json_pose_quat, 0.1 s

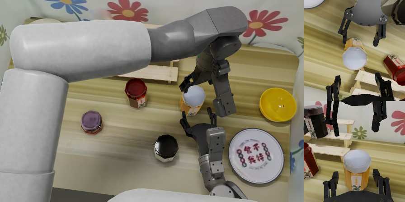R 378 -62 118, 94 27 -19, 27 -96 2, 71. L 438 -49 191, 0 1 -100, -45 89 1, 72. Camera 125 44 892, 34 4 -94, 12 -99 0
{"right": {"position": [0.378, -0.062, 0.118], "rotation": [0.079, -0.764, -0.115, -0.630], "gripper": 0.071}, "left": {"position": [0.438, -0.049, 0.191], "rotation": [0.001, 0.233, -0.973, -0.003], "gripper": 0.072}}

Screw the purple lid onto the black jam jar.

{"right": {"position": [0.361, -0.075, 0.108], "rotation": [0.095, -0.747, -0.179, -0.634], "gripper": 0.072}, "left": {"rotation": [0.001, 0.232, -0.973, -0.004]}}
